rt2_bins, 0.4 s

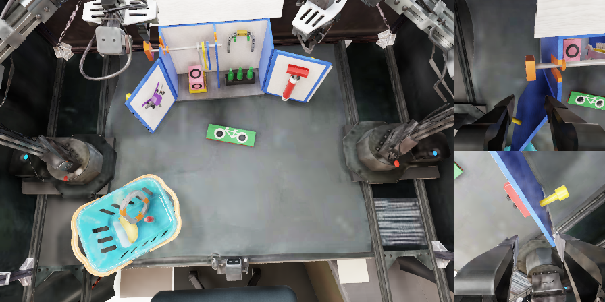R 210 -207 294, -6 -6 -100, 69 -72 0, 34. L 251 217 280, 0 -1 -100, -2 -100 1, 34. Camera -182 14 814, 25 -1 -97, -5 -100 -1

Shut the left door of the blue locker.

0 128 128 128 128 128 128 116 85 130 132 129 129 98 118
